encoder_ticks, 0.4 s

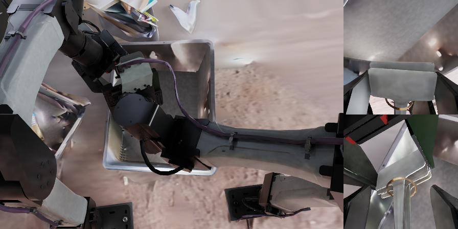R joints 63 86 48 18 43 18, 283 90 199, 92 31 -26, 30 -95 -6, 63. L joints -8 101 89 -69 21 -41, 316 103 184, 10 -38 -92, 50 -78 37, 63. Camera -5 24 720, 37 -5 -93, -13 -99 0
2769,3024,2594,2248,2532,2250,63,1960,3197,3063,1260,2288,1587,63

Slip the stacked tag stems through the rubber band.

2771,3015,2595,2232,2532,2257,64,1960,3197,3063,1260,2288,1587,22
